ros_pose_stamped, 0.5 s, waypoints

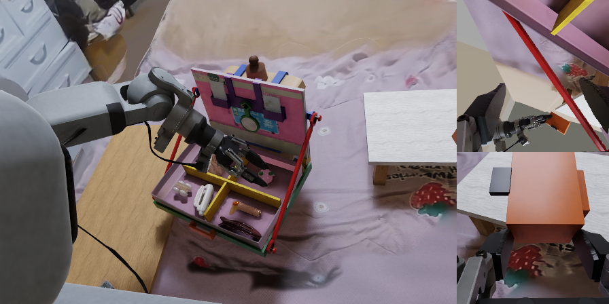R 538 -497 201, 79 28 -55, 32 -95 -2, 56. L 451 -50 241, -17 -76 -63, 91 12 -40, 69. Camera 1 -193 860, 61 29 -74, 19 -96 -22
right_pose: {position: {x: 0.5378, y: -0.4970, z: 0.2009}, orientation: {x: -0.869, y: -0.141, z: -0.466, w: 0.085}}
right_gripper: {position: 0.0559}
left_pose: {position: {x: 0.4511, y: -0.0503, z: 0.2415}, orientation: {x: 0.531, y: 0.730, z: -0.396, w: 0.169}}
left_gripper: {position: 0.0689}

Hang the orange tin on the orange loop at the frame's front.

right_pose: {position: {x: 0.4540, y: -0.3177, z: 0.2171}, orientation: {x: -0.783, y: -0.270, z: -0.533, w: 0.174}}
right_gripper: {position: 0.0154}
left_pose: {position: {x: 0.4064, y: -0.0647, z: 0.2709}, orientation: {x: 0.285, y: 0.804, z: -0.497, w: 0.156}}
left_gripper: {position: 0.0702}
